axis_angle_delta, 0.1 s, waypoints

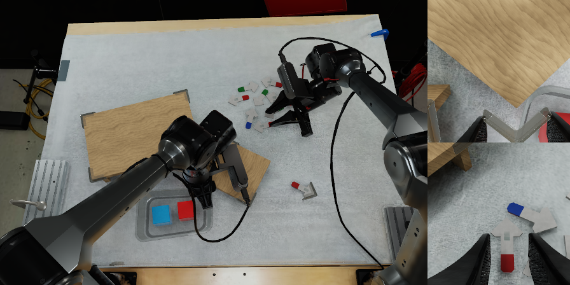R 385 -82 45, -16 73 -67, 97 23 1, 29. L 225 94 70, 1 -1 -100, -96 -28 -1, 44. Camera 18 48 837, 36 2 -93, -1 -100 -2

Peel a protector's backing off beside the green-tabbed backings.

right position: 0.0 -1.6 3.1; rotation: 0.58 0.81 0.03 1.1; gripper: 2.9
left position: 0.2 -1.0 -0.7; rotation: 0.00 0.46 0.89 0.6; gripper: 0.1
